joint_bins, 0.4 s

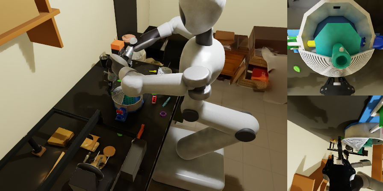R joints 81 47 -102 -71 -119 7 -43, 538 -87 173, 24 84 -49, -97 19 -15, 33. L joints -78 0 96 -42 34 -39 -62, 553 12 62, 20 1 -98, -1 100 1, 14. Camera 44 879 976, 21 -69 -69, -96 -29 0

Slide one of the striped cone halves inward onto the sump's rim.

128 128 128 128 128 128 128 119 128 131 128 121 127 132 126 0
